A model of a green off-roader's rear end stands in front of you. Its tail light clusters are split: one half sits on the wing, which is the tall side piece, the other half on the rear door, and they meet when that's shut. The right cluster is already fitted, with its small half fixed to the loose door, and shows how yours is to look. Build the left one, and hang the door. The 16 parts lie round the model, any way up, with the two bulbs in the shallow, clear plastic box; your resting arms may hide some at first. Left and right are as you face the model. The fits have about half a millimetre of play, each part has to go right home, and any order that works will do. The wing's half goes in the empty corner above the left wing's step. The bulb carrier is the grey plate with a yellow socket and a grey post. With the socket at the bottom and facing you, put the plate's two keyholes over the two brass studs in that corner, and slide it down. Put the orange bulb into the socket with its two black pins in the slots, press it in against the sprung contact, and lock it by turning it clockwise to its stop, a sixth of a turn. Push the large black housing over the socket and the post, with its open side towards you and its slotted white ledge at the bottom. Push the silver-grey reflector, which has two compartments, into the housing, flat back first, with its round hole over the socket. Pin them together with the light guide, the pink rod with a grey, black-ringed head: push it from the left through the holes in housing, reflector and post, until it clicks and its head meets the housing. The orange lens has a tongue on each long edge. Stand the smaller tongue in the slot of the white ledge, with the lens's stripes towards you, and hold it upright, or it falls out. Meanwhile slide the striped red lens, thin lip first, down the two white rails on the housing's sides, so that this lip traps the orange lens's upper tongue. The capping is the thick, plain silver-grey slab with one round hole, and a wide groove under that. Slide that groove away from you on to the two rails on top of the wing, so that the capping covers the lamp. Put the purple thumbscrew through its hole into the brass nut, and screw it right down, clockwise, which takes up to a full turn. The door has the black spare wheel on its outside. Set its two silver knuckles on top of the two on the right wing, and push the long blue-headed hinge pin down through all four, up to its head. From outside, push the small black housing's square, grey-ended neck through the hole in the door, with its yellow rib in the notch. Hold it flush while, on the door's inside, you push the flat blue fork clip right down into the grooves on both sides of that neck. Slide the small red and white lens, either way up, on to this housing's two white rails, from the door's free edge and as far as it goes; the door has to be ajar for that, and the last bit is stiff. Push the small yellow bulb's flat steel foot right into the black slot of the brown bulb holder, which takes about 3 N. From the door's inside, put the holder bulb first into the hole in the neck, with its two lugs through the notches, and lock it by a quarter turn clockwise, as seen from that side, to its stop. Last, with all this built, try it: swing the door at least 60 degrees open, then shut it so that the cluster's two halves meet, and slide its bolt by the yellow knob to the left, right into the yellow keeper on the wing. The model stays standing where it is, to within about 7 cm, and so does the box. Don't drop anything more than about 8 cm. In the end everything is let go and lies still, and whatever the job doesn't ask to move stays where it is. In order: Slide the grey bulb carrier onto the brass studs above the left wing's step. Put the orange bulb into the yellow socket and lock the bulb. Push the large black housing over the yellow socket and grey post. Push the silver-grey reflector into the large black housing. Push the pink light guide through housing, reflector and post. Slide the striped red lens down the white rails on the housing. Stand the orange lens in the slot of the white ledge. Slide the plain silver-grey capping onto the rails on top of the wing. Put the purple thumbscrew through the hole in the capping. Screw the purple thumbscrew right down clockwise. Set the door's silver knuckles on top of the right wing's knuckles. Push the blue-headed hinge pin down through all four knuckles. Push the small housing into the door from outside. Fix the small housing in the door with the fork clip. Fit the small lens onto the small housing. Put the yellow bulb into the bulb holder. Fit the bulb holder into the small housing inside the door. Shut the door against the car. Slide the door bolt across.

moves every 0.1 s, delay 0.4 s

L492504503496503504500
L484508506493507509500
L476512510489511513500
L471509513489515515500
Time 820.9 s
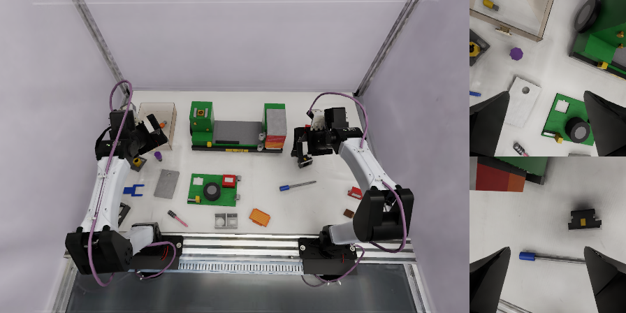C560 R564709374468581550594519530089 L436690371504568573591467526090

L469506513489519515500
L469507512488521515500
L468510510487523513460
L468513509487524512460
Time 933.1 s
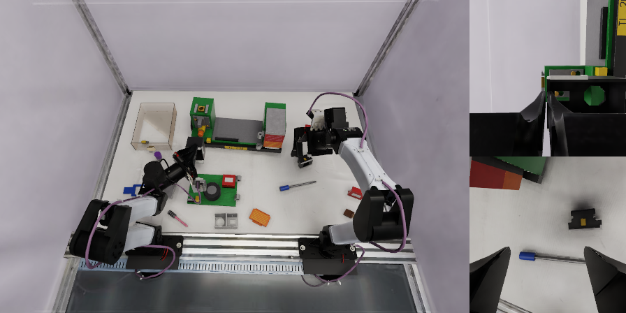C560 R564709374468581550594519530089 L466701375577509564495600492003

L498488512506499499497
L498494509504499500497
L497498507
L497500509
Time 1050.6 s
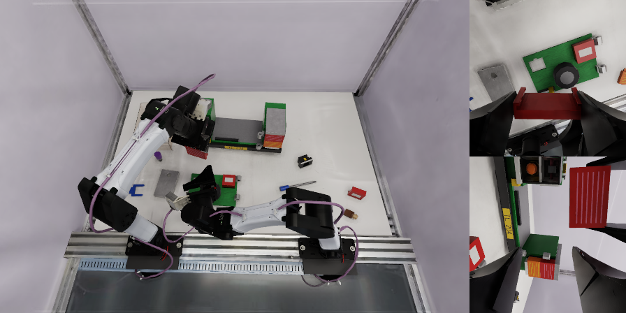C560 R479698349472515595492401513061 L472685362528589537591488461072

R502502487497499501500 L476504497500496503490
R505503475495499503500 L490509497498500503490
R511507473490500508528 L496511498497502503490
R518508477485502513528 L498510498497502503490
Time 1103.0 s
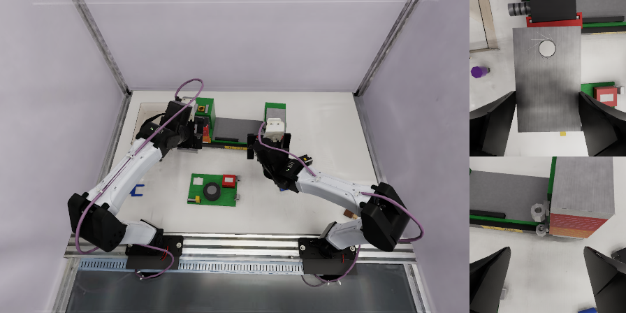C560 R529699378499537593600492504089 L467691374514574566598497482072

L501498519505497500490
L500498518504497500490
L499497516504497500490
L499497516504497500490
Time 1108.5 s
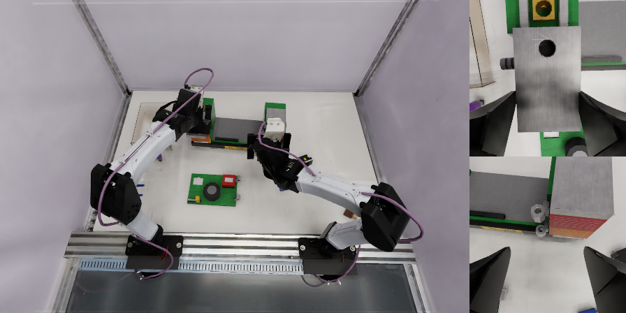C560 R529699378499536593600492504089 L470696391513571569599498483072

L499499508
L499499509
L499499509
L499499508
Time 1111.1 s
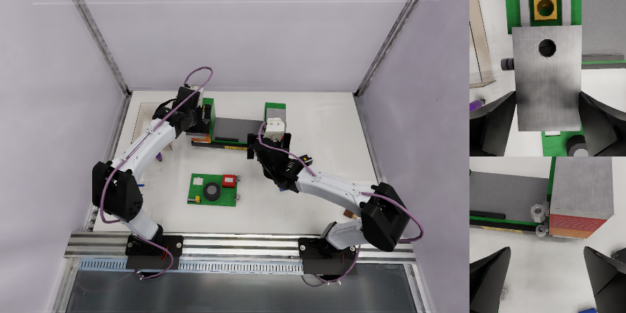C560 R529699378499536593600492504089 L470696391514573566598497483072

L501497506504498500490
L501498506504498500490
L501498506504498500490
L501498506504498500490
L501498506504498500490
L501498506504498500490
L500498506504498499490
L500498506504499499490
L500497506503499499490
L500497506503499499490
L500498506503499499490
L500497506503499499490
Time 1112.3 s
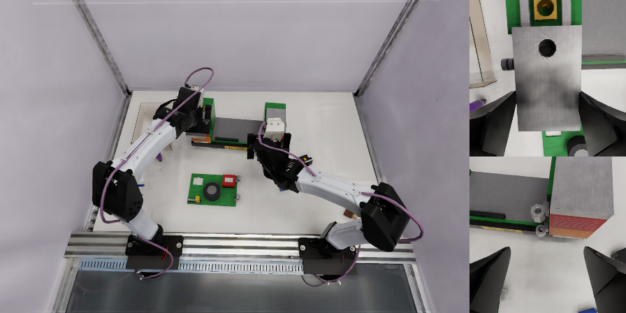C560 R529699378499536593600492504089 L470696391513573567599498483072

L500497506503499499490
L500497506503499499490
L500497506503499499490
L501495507503499501490
L501493509502499502490
L504492509502499502490
L506491509502500502490
L506494507502501501490
L505497506501502500490
L502500505500501498490
L499503503499501497490
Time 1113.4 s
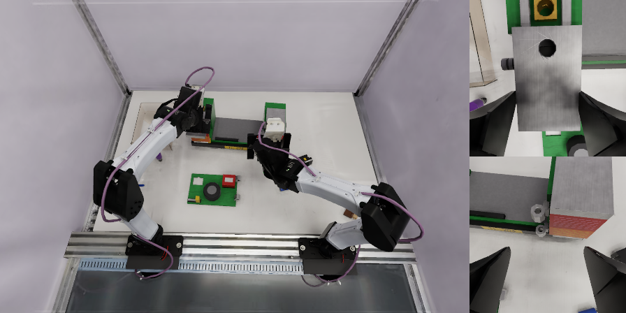C560 R529699378499536593600492504089 L470696392511574566599499484072

L498503503498500496490
L495504503498499495490
L495501504500499495490
L494498506501498496490
L497495508503499498490
L500492509504500499490
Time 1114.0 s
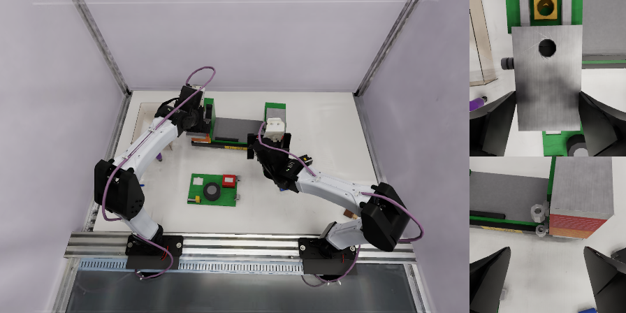C560 R529699378499536593600492504089 L470696392511575565599499484072

L501493508504500500490
L502495506503500501490
L501496506502500500490
L500497506
L500497506
L500497506
L500497506
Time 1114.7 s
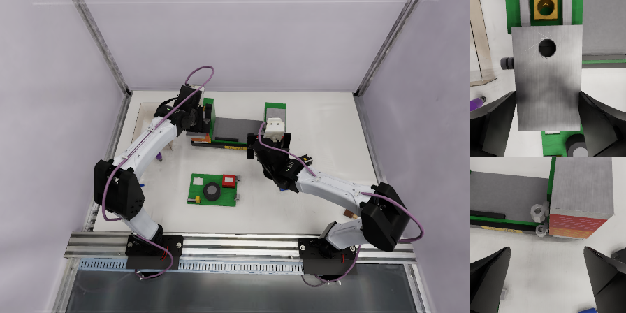C560 R529699378499536593600492504089 L470696392512575565599499484072

L500497506
L500497506
L500497506
L500497506
L500497506
L500497506
L500497506
L500497506
L500497506
L500497506
L501498499
L501500492501499500490
L500500483
L498499475500499500490
L495499468
L494499462496500501490
L493499461494501501490
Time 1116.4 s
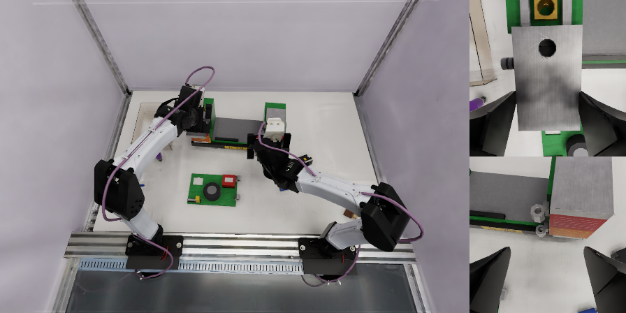C560 R529699378499536593600492504089 L470696392511574567599499485072

L494500469493501501490
L493501479492501501490
L494505483491501502490
L494505483491501502490
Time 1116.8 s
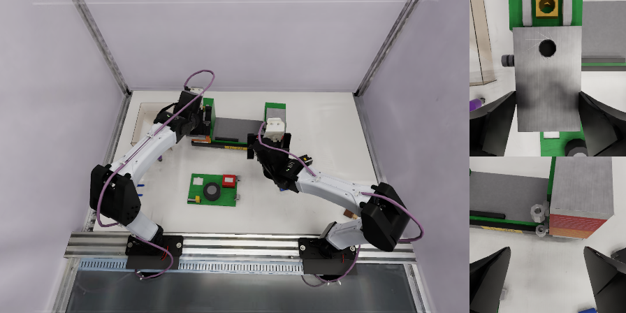C560 R529699378499536593600492504089 L470696390511570570599499486072

L496505485491501501490
L497505488491502501490
L497504491491502501490
L497504491491502501490
L497504487491502501490
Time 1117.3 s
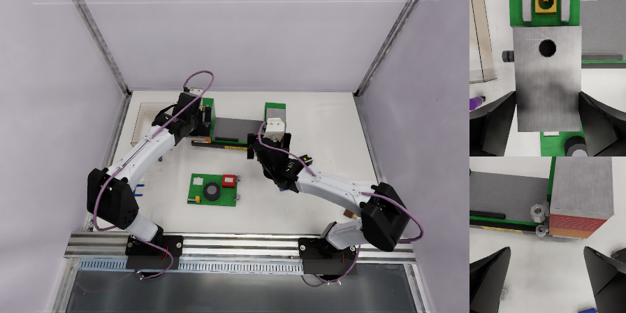C560 R529699378499536593600492504089 L470695389511570571599499485072

L498504484491503501490
L498503484492503501490
L498503484492503501490
L498503483492503501490
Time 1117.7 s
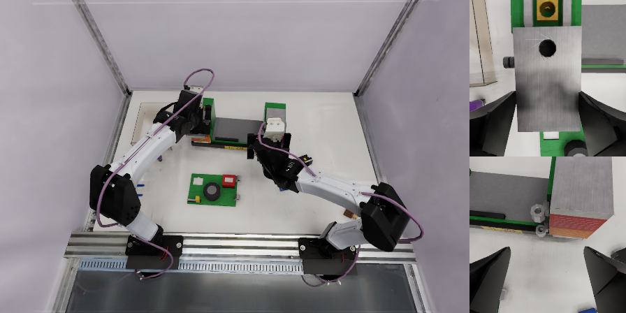C560 R529699378499536593600492504089 L470695391511570571599499486072

L498503484492503501490
L497504484492502501490
L496506484492502501490
L495508485492501502490
L495508486493501502490
L496505490496500502490
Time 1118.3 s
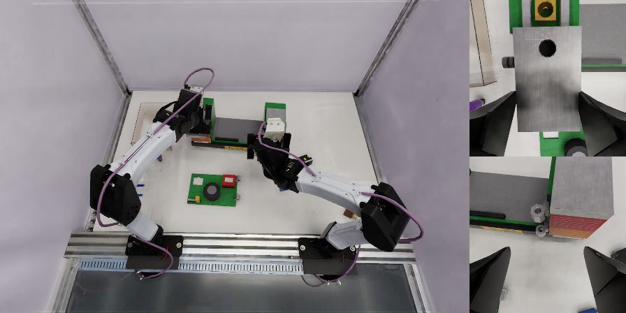C560 R529699378499536593600492504089 L471694391512570570599498485072

L498502494
L498501496
L498501496
L498501496
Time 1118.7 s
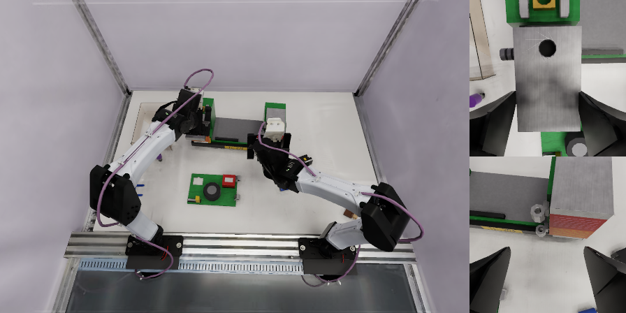C560 R529699378499536593600492504089 L470696388512574566599498484072

L498501496
L498501496
L498501497
L498501498
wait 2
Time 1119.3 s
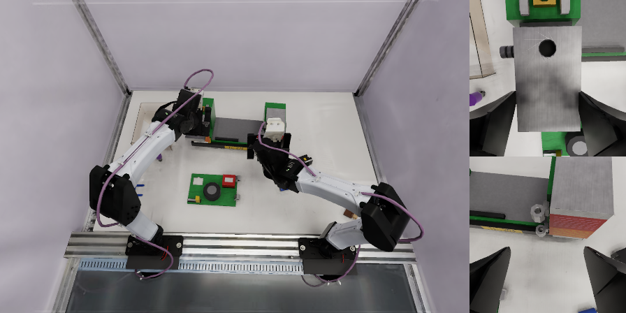C560 R529699378499536593600492504089 L470696387512575565599498484072

hold
hold
hold
hold
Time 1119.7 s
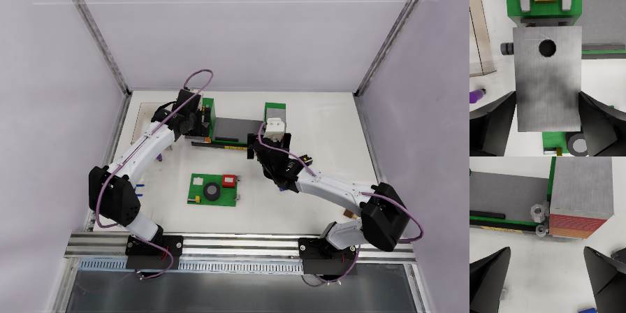C560 R529699378499536593600492504089 L469695387512575565599498484072

hold
L500501502
L501501502
L501501502
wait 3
L501501504
L502501507502500499490
L503501510504500498490
L504501512505501498490
L504500511504501498490
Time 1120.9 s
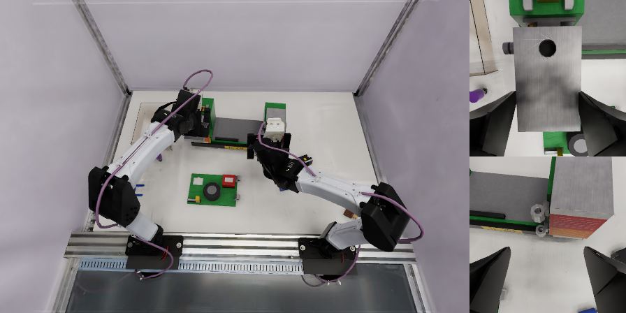C560 R529699378499536593600492504089 L469695387511575565599499484072

L503499508503501499490
L502498507
L502499506
L502499506
L502499506
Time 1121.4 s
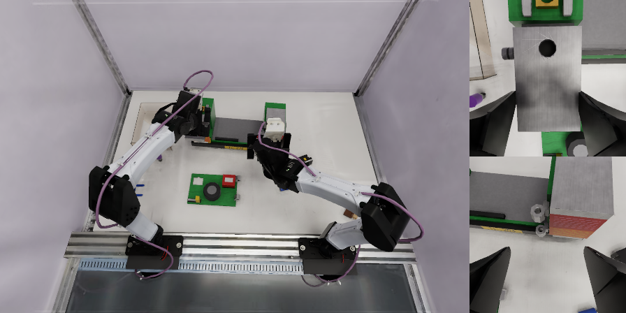C560 R529699378499536593600492504089 L469696388512573567599498485072

L502499506
L502500505
L501501503
hold
hold
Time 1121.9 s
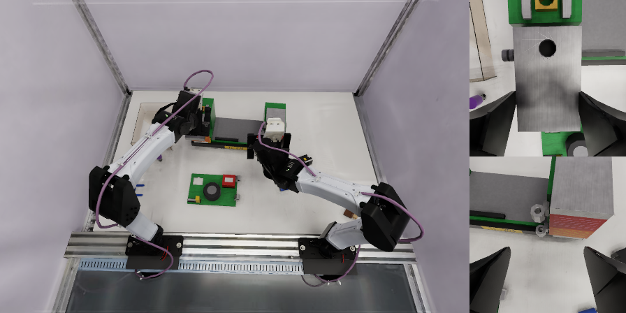C560 R529699378499536593600492504089 L470696389512572568599499484072

hold
hold
hold
hold
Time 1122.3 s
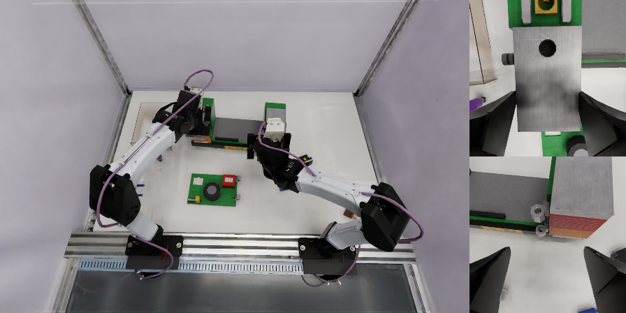C560 R529699378499536593600492504089 L470696390512572568599499484072

L501499501
L501499503
L501499505
L501498506
L501497507
L501497507
L501497507
L502497509
L502497509
L502498508
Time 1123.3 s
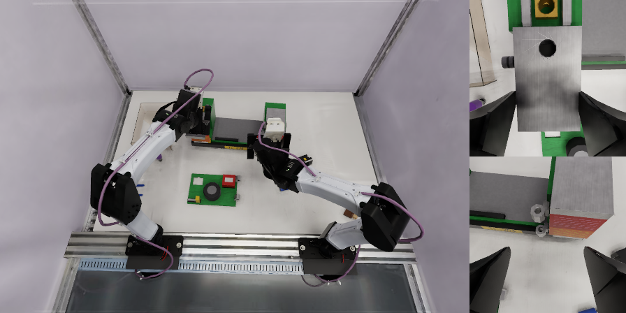C560 R529699378499536593600492504089 L470696391512572568599498484072

L502498508
L502498508
L502498508
L502498508
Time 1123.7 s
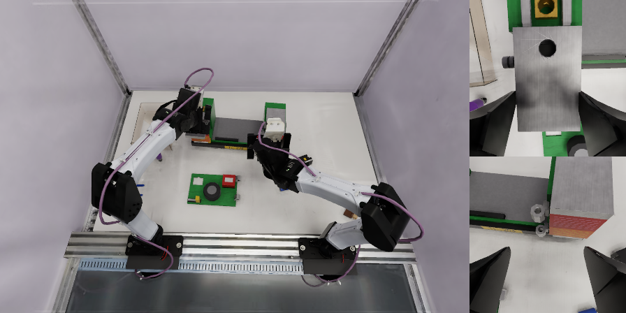C560 R529699378499536593600492504089 L470696391512573567599499483072

L502498508
L502497508
L501497505
L501497505
L501497505
L501497505
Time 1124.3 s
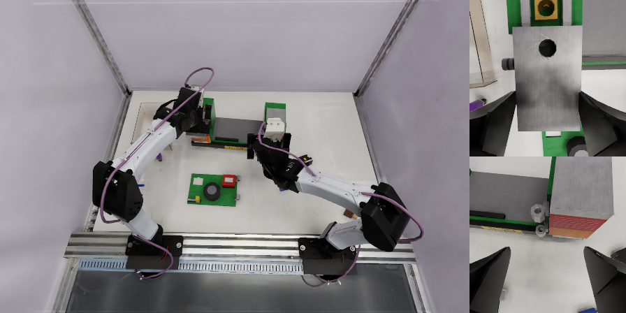C560 R529699378499536593600492504089 L470696392512573567599499483072

L501497505
L501497505
L501497505
L501497505
L501497505
L501497505
L502495506501499501490
L502494508501499502490
L503494508502499503490
L505494507503500503490
L505496507504500501490
L503498506503500500490
L501500506502500499490
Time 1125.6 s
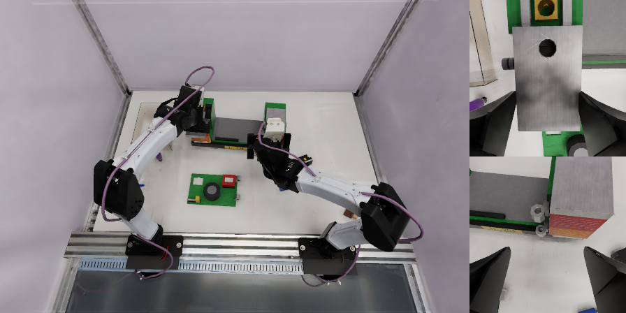C560 R529699378499536593600492504089 L470696392511575565599499484072

L500501505501500497490
L500502504501499496490
L498502504501499495490
L497500505502498495490
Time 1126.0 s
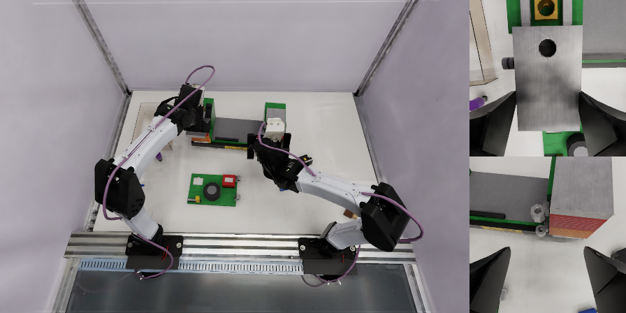C560 R529699378499536593600492504089 L470696392511575565599499484072

L497498507503498496490
L499496507504498498490
L500494508506498500490
L501495507505499501490
L503496506505499501490
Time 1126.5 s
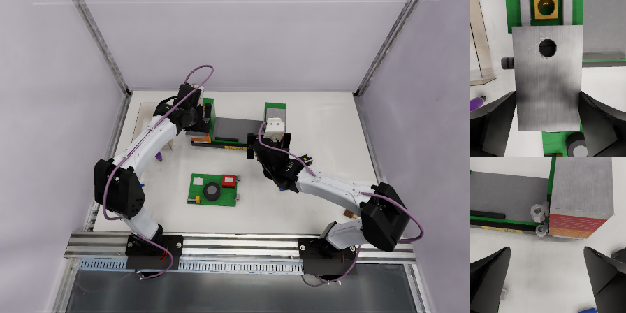C560 R529699378499536593600492504089 L470696392512576564599498484072

L502497506504499501490
L501498506504499500490
L500497506504499500490
L501497506504499500490
L501497506504499500490
L501497506504499500490
L501497506504499500490
L501498506504499500490
L501497506504499500490
L501497506504499500490
L501497506504499499490
L501497506504499499490
L501498506503499499490
L501497506503499499490
L501497506504499499490
L501495507503499501490
L501493509503498503490
L504492509503499503490
L506491509503500502490
L506494507503501501490
L505497506502501500490
L502500505501500498490
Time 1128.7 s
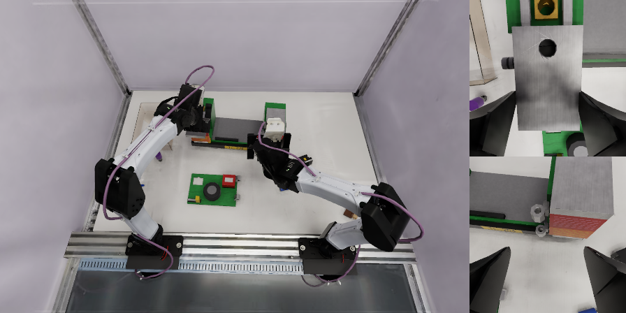C560 R529699378499536593600492504089 L470696392511576564599499484072

L500503504499500497490
L498504503499499496490
L496504503499499495490
L495502504500498496490
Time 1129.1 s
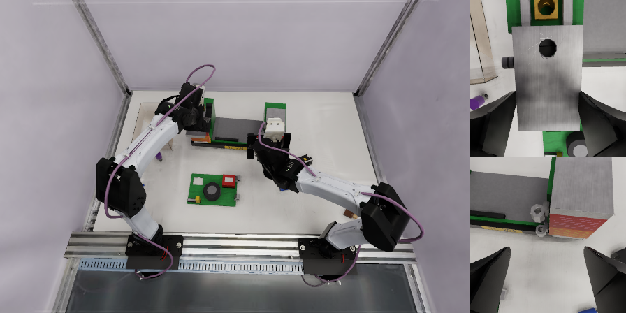C560 R529699378499536593600492504089 L470696392511577563599499484072

L495499506502498496490
L498495508504498498490
L500492509505499500490
L501494508504499501490
L503496507504500501490
L502497506503500501490
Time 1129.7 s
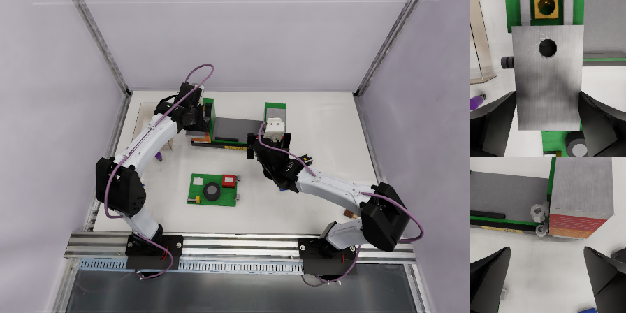C560 R529699378499536593600492504089 L470696392512577563599498484072

L501497506503499500490
L501497506
L501497506
L501497506
L501497506
L501497506
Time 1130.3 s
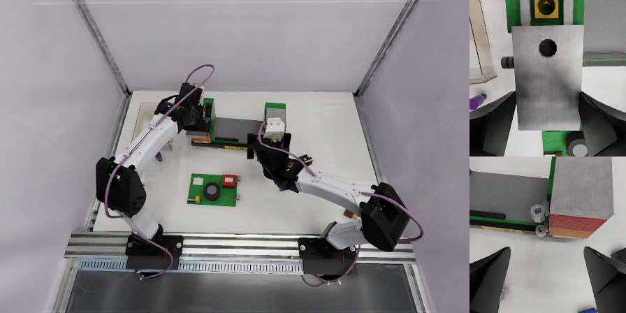C560 R529699378499536593600492504089 L470696392511577563599499484072

L501497506
L501497506
L501497506
L501497506
L501497506
L501497506
L501497506
L501497506
L502499498501500499490
L503500491
L501500483500500500490
L499499475500499500490
L496498469
L495498463497499501490
L494499461495499501490
L494499468494499501490
L493499477494499501490
L492500483493499502490
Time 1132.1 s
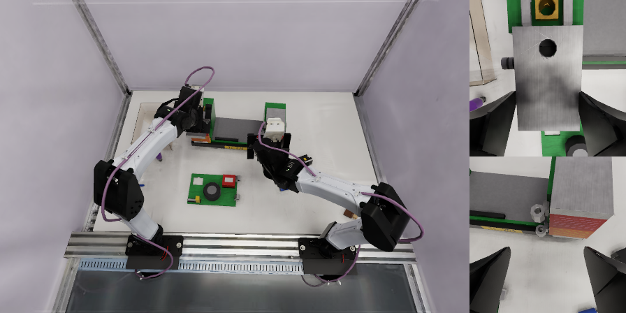C560 R529699378499536593600492504089 L470696391511574567599499485072

L493500483493499502490
L494500486493500502490
L496500489493500502490
L496500491493500502490
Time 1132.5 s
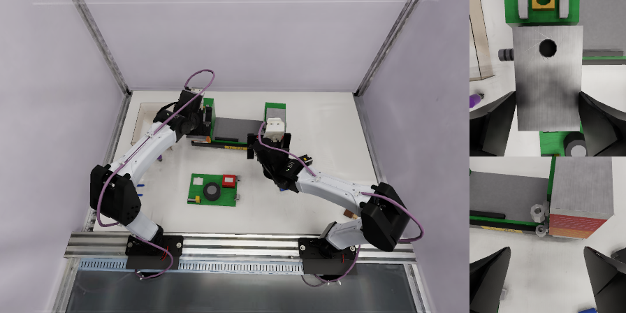C560 R529699378499536593600492504089 L471696389512573567599498485072

L495501490493500502490
L494502487493500502490
L494501485493500501490
L494500484493501501490
L495500484493501501490
L495500483493501501490
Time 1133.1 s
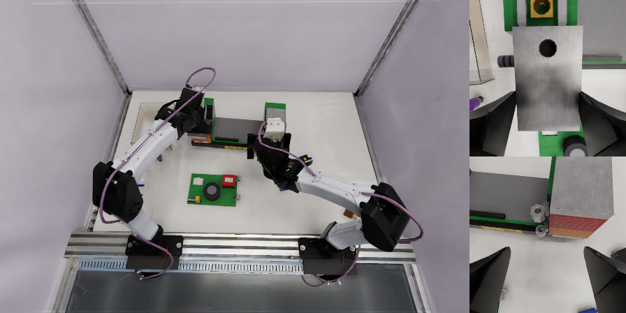C560 R529699378499536593600492504089 L471696391511573567599498485072

L496500483493501501490
L496501483493501502490
L496502484493501502490
L496503485494501502490
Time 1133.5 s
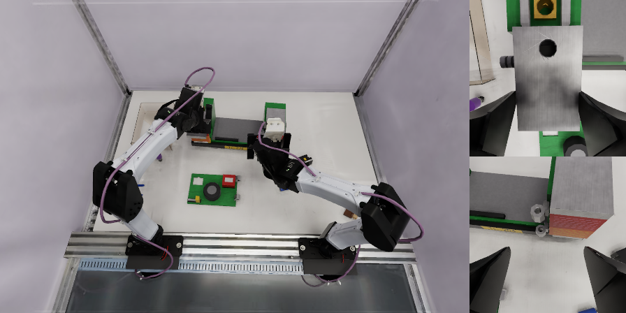C560 R529699378499536593600492504089 L471696391511573567599498486072

L497503488496500501490
L497502491
L498500494
L498500495
